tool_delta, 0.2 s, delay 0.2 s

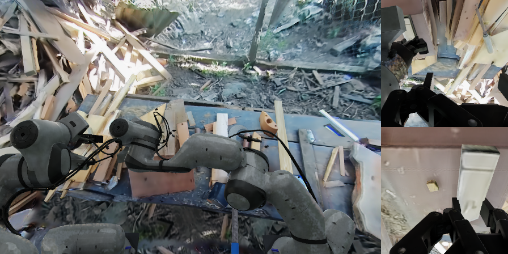R -275 974 547, -6 94 34, -99 -1 -14, 34. L -405 759 446, 0 88 48, -100 -2 3, 89. Camera 1159, -1 83 55, 100 1 0

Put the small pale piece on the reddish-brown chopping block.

R498497501501500498466
